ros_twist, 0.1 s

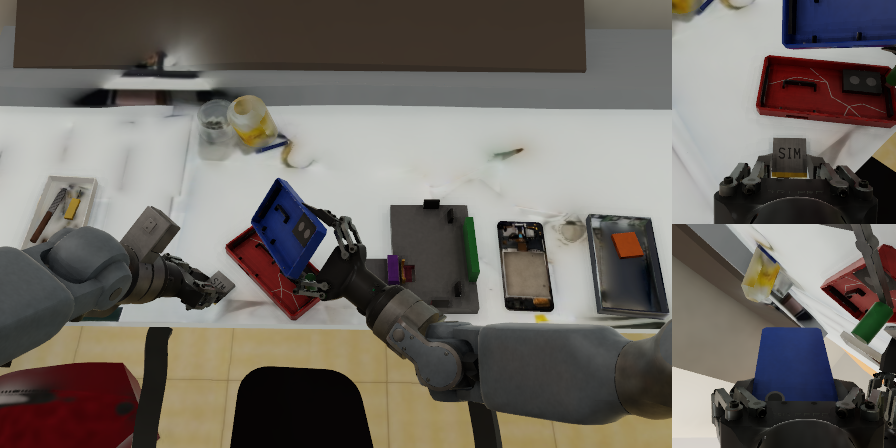R 637 85 139, 68 73 -2, -59 52 -62, 84. L 611 208 12, 37 -34 -87, -67 -74 0, 38. Camera 113 15 965, 54 0 -84, 1 -100 0

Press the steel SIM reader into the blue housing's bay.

right_twist: {linear: {x: 0.000, y: 0.000, z: 0.000}, angular: {x: 0.00, y: 0.00, z: 0.00}}
right_gripper: {position: 0.042}
left_twist: {linear: {x: 0.000, y: 0.000, z: 0.000}, angular: {x: -0.02, y: -0.02, z: 0.00}}
left_gripper: {position: 0.000}
